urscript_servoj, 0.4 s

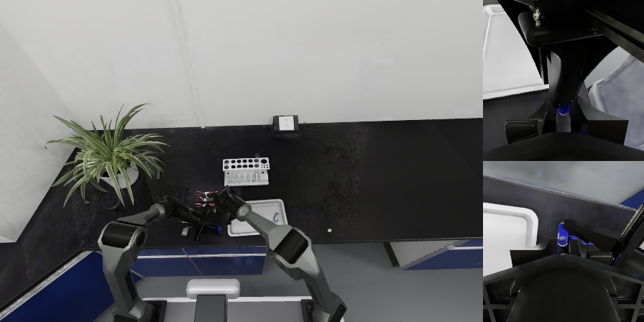R joints 46 122 -101 9 65 29, 302 57 84, 3 21 -98, -24 95 19, 14. L joints -11 116 -61 -60 61 -52, 296 72 45, -16 -74 -65, -99 16 5, 12. Camera -56 -58 921, 63 2 -77, 0 -100 -3
servoj([0.8086, 2.1352, -1.7574, 0.1612, 1.1262, 0.5043]) # right
rq_move(213) # right
servoj([-0.1877, 2.0327, -1.0664, -1.0492, 1.0653, -0.9097]) # left
rq_move(219) # left

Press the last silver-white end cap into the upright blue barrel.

servoj([0.7524, 2.0601, -1.7057, 0.1438, 1.1115, 0.5363]) # right
rq_move(210) # right
servoj([-0.1877, 2.0327, -1.0664, -1.0502, 1.0755, -0.9097]) # left
rq_move(255) # left
